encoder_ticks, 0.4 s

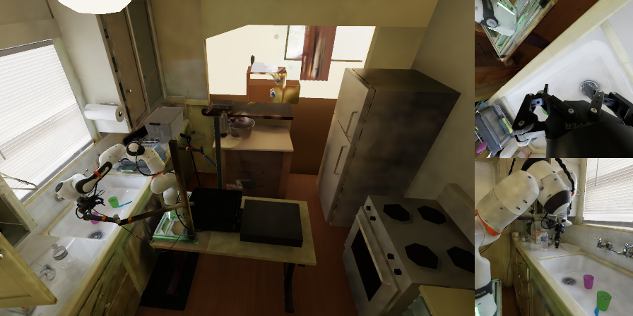R joints -36 52 83 -104 -48 81 92, 459 209 120, -30 -29 -91, 46 79 -41, 84. Camera -690 1269 1427, 10 -81 -57, -99 -13 0
1636,2642,2987,860,1500,2967,3100,84

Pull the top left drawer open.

1515,2676,3091,673,1468,3076,3099,74
